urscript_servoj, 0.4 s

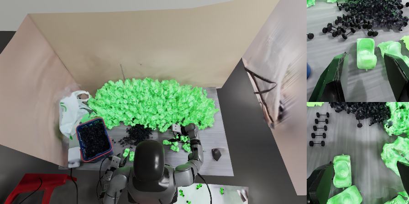R joints -41 -33 14 37 2 -7 85, 295 -106 64, -2 78 -62, 100 2 -1, 80. L joints 46 25 8 -19 -18 -12 -23, 149 193 38, 86 -30 -41, -33 -94 1, 44. Camera -102 -5 1100, 53 1 -85, 3 -100 1
servoj([-0.7219, -0.5833, 0.2400, 0.6411, 0.0381, -0.1233, 1.4757]) # right
rq_move(0) # right
servoj([0.7981, 0.4442, 0.1355, -0.3371, -0.3150, -0.2173, -0.3989]) # left
rq_move(116) # left

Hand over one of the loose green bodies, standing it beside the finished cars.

servoj([0.7474, 0.4268, 0.1042, -0.2895, -0.2743, -0.2160, -0.3820]) # left
rq_move(117) # left
